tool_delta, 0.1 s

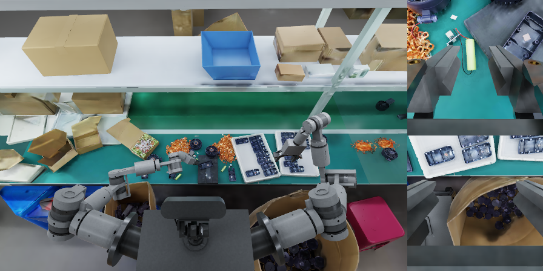R 438 1143 570, -2 100 2, 100 2 -1, 74. L -75 1366 691, 27 89 37, 81 0 -58, 31. Camera 1439, -1 84 54, 100 1 0

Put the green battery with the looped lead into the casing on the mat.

R501502499 L495494502504501493499
